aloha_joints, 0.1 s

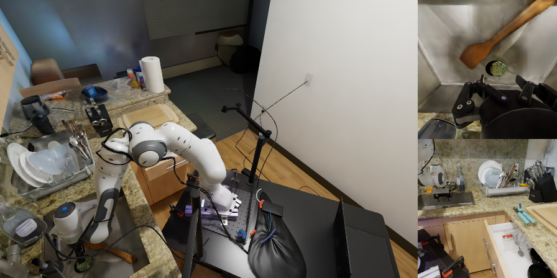R joints 38 39 9 -109 -10 160 -3, 454 504 104, 12 18 -98, -82 57 0, 88. Camera -231 586 1134, 28 -69 -67, -93 -37 0
[0.670, 0.677, 0.155, -1.905, -0.170, 2.788, -0.052, 1.00]

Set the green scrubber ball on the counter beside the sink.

[0.689, 0.745, 0.143, -1.855, -0.180, 2.807, -0.039, 1.00]
